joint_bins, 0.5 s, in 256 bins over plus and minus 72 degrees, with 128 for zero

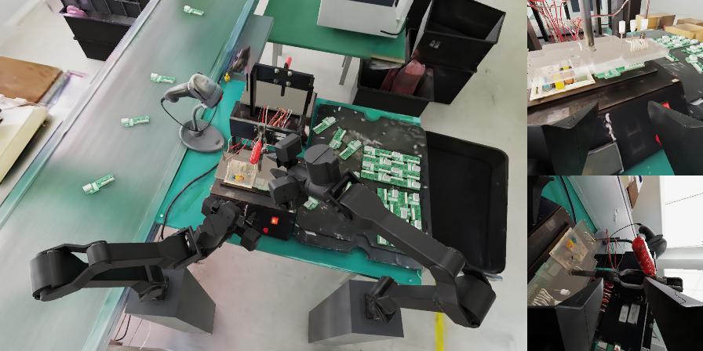R joints 50 75 64 -15 0 -81, 273 8 275, 58 68 -44, 39 23 89, 41. L joints -60 64 14 26 -24 -10, 216 74 107, 77 -52 -38, -56 -83 0, 51. Camera -142 12 942, 50 2 -87, 8 -100 2

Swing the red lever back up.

129 128 131 129 124 127 141 128 128 128 128 128 128 150
